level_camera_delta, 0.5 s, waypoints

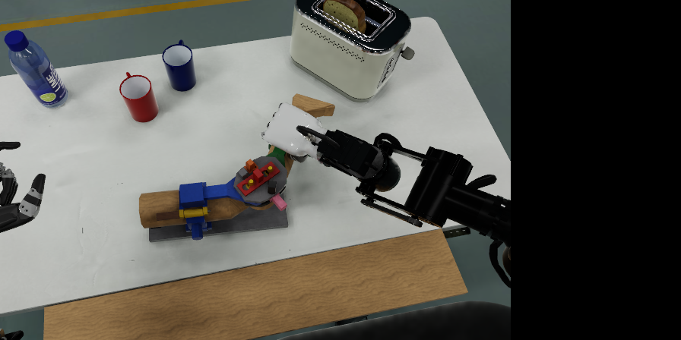R 53 744 436, -26 97 -2, -79 -20 58, 34, tips -59 123 176, -65 179 194, -64 126 142, -82 132 131, -102 138 120. L -303 504 273, 79 -26 55, -61 -36 70, 46, tips 19 117 184, 20 198 192, 28 136 142, 50 141 136, 71 145 129. Camera 867, 0 89 46, 100 0 0

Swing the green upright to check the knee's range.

R496498504500500501497t500501500i500499500 L500500500500500500506t500501500i500500500m500500500r500500500
